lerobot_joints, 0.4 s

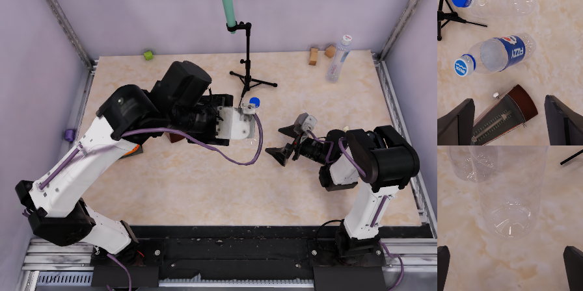R joints 7 107 20 80 -50 -5, 333 -133 80, 54 84 -8, 84 -54 -2, 80. L joints -53 85 109 -71 4 50, 222 39 356, 36 -60 -72, -86 9 -50, 49. Camera -168 4 952, 48 4 -87, 1 -100 -4
{"right_j1.pos": 7.4, "right_j2.pos": 107.2, "right_j3.pos": 20.5, "right_j4.pos": 79.8, "right_j5.pos": -49.6, "right_j6.pos": -5.0, "right_grip.pos": 91, "left_j1.pos": -53.2, "left_j2.pos": 84.5, "left_j3.pos": 109.2, "left_j4.pos": -71.0, "left_j5.pos": 3.8, "left_j6.pos": 50.3, "left_grip.pos": 55}

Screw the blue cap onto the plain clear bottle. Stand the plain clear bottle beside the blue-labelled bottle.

{"right_j1.pos": 7.6, "right_j2.pos": 106.3, "right_j3.pos": 19.9, "right_j4.pos": 77.9, "right_j5.pos": -49.2, "right_j6.pos": -5.9, "right_grip.pos": 92, "left_j1.pos": -53.2, "left_j2.pos": 84.5, "left_j3.pos": 109.2, "left_j4.pos": -71.0, "left_j5.pos": 3.8, "left_j6.pos": 50.3, "left_grip.pos": 56}
